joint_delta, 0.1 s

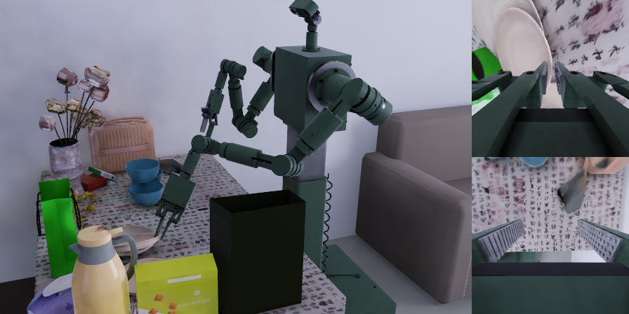R joints 122 -85 72 135 16 -146 -151, 367 -436 200, 31 0 -95, 2 -100 1, 85. L joints -127 -102 139 -60 6 81 66, 701 220 73, 46 13 -88, -81 46 -36, 12. Torso joints 196. Base. Camera 921 1723 903, -29 -89 -34, -95 31 0

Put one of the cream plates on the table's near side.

L499499500506500496500488 B500500500
